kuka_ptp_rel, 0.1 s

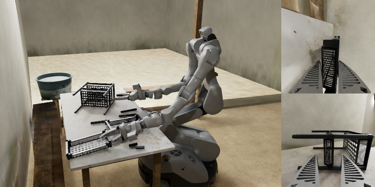R joints -72 4 -30 -90 1 -7 -43, 511 -81 103, 97 -21 -15, -21 -98 0, 74. L joints 42 2 -58 -65 -65 47 14, 584 513 51, 93 6 -36, 35 9 93, 53. Base. Camera 469 1827 828, -7 -94 -34, -100 8 0

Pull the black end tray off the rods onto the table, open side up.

R: GRIP(74.5)
L: PTP_REL {A1 0.01, A2 0.04, A3 -0.06, A4 -0.05, A5 -0.11, A6 0.14, A7 0.13}
L: GRIP(49.8)
